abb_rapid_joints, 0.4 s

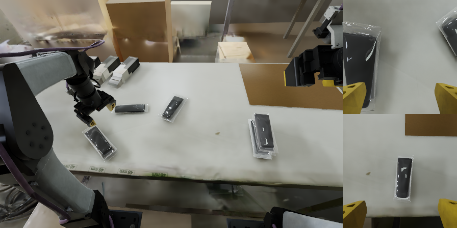R joints -13 77 98 -82 -7 -11, 277 -274 309, 49 1 -87, 0 -100 -1, 72. L joints 14 101 78 -62 -2 -44, 329 315 101, 9 6 -99, 85 -53 4, 72. Camera -22 3 551, 63 8 -77, 7 -100 -5
T_ROB_R: MoveAbsJ [-13.3,76.6,97.7,-82.3,-7.1,-11.5], vmax, fine, tool0;
T_ROB_R: g_MoveTo 71.6;
T_ROB_L: MoveAbsJ [13.6,100.6,77.9,-61.8,-2.1,-44.3], vmax, fine, tool0;
T_ROB_L: g_MoveTo 71.6;

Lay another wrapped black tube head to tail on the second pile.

T_ROB_R: g_MoveTo 72.1;
T_ROB_L: MoveAbsJ [6.2,120.8,104.8,-73.6,0.0,-83.0], vmax, fine, tool0;
